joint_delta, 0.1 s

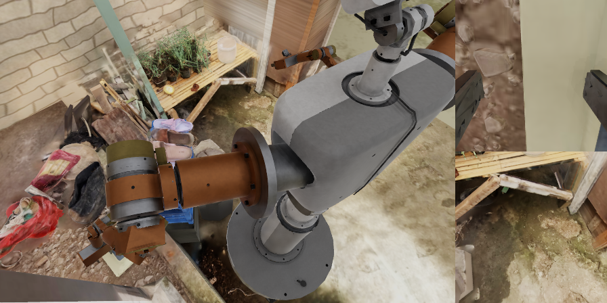R joints 114 -88 -70 -78 13 51 -6, 711 -425 374, 73 2 -68, 0 -100 -2, 84. L joints 67 89 -136 -32 23 49 1, 331 773 50, -6 26 -96, 26 -93 -27, 51. Base. Camera -98 361 1300, 44 -25 -86, -50 -87 0

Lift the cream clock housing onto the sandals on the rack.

L498497500505495505508501
